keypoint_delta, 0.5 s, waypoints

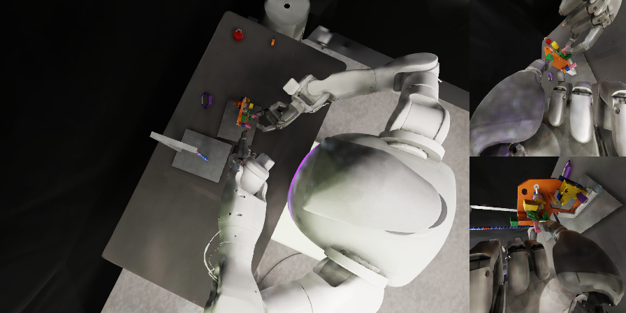R 80 917 230, -97 22 10, 20 50 84, 11, tips -47 -78 195, -45 -94 195, -29 -70 100, -9 -76 95, 8 -85 85. L 36 859 155, 28 32 91, -9 95 -31, 23, tips -45 81 193, -43 110 192, -23 78 97, -4 79 90, 17 85 83. Camera 1089, 0 100 9, 100 0 0

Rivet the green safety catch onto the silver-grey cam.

R499500501501504508497494489t500500500 L500500500499504499500496501t500501500i500499500m500500500
